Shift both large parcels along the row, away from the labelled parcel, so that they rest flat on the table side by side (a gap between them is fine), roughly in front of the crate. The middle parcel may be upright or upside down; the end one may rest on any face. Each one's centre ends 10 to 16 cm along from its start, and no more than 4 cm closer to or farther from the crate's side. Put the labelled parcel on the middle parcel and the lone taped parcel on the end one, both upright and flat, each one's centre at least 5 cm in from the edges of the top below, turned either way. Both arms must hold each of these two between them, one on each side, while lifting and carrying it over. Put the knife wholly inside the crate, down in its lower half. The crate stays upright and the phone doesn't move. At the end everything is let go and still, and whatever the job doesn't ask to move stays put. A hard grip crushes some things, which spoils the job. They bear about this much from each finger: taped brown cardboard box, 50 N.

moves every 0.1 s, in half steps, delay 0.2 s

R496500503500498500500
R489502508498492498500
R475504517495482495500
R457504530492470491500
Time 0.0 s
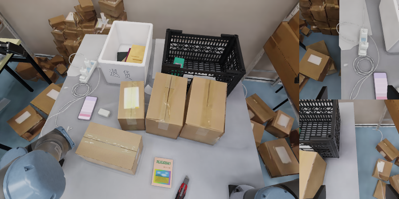C560 R642619330508586550599500486087 L371623372507588547599500485088

R435506543490458488500
R414510553489446484500
R393514561486434480500
R372518569484422479500
R350522571483410477500
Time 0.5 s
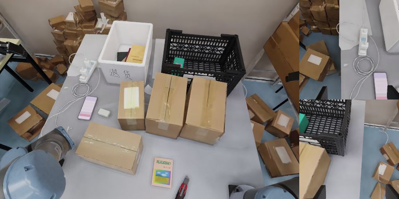C560 R633620336503588547600493506087 L371623372507588547599500485088

R330526572483400475500
R312532570483392473500
R294536565482384471500
R278542556482378471500
R264548544483374473500
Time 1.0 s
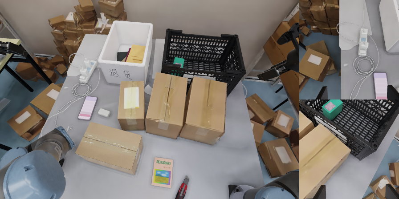C560 R612624346494592539586485549087 L371623372507588547599500485088

R254554532483370473500
R245560517485366474500
R304548506488398482500
R300552495489396484500
R295556481489394484500
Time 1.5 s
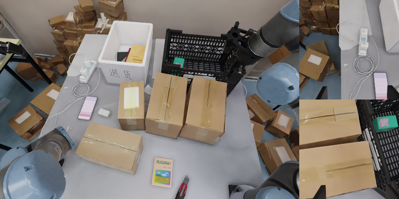C560 R577631352487596524535482592087 L371623372507588547599500485088

R276564468489384484500
R261572453489376484500
R258578437487374486500
R317562447490404490500
R324562437490406492500
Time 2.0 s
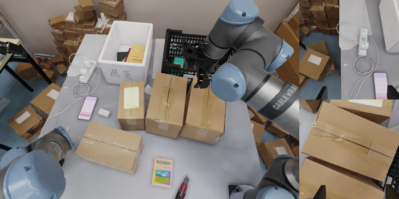C560 R545640350486599510477487597087 L371623372507588547599500485088

R330564430491408494500
R324568419489404494500
R325572411489402494500
R334572405489406494500
R350568406489414496500
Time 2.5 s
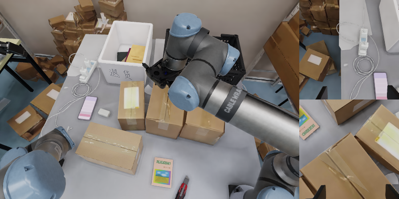C560 R517650340489599498431494573087 L371623372507588547599500485088

R370560412491424498500
R392552423491436498500
R415542437494450499500
R440530452496464499500
R462520470498478498500
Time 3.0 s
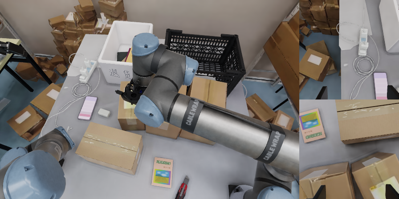C560 R495660326494599488407499537087 L371623372507588547599500485088

R478510482498486500500
R488506492498494500500
R493502495
hold
hold
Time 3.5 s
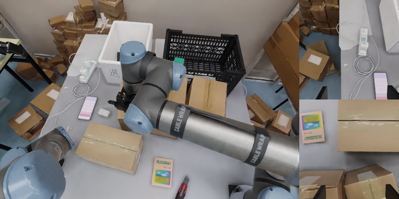C560 R490663322496599486403500526087 L371623372507588547599500485088

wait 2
R488500502500496500500
R456504506500490500500
R408510511498480498500
R356522513496468499500
R313538511494458499500
R287556505494452499500
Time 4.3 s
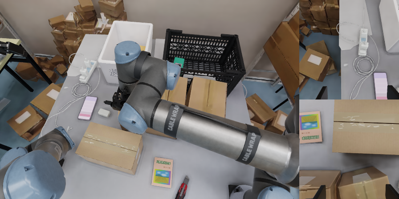C560 R484663322496599485402500522087 L371623372507588547599500485088

R280574498492450500500
R293586490492450500500
R321586487492456500500
R365572486494466499500
R413552490496478501500
